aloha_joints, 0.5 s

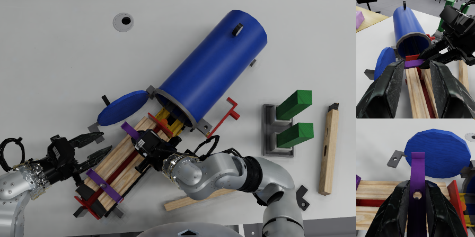R joints -41 -18 45 -33 90 55 -61, 244 92 156, 57 64 -51, 73 -68 -3, 16. L joints 19 62 36 -34 -61 42 -51, 225 153 224, 49 -80 -34, -84 -55 7, 28. Camera 123 12 839, 23 -1 -97, -4 -100 0
[0.336, 1.086, 0.622, -0.596, -1.067, 0.725, -0.892, 0.35, -0.713, -0.311, 0.793, -0.571, 1.566, 0.957, -1.065, 0.19]

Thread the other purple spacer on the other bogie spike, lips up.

[0.336, 1.086, 0.622, -0.596, -1.067, 0.725, -0.892, 0.36, -0.641, -0.324, 0.844, -0.584, 1.401, 0.916, -0.960, 0.01]
